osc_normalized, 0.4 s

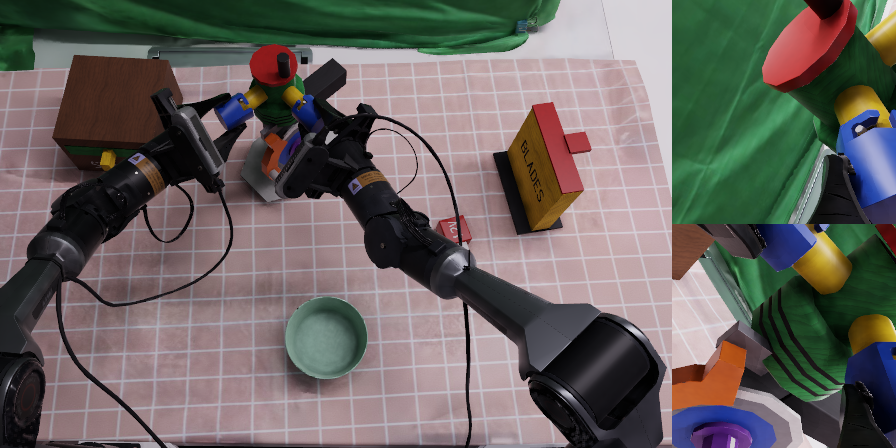R 441 22 211, 86 45 -24, 47 -51 73, 35. L 444 137 212, 74 -62 -24, -57 -41 -71, 35. Camera 10 -3 912, 37 -1 -93, 1 -100 1

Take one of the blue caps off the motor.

[-0.041, -0.043, -0.003, 0.000, 0.000, 0.000, 1.00, 0.019, 0.014, 0.000, 0.000, 0.000, 0.000, 1.00]
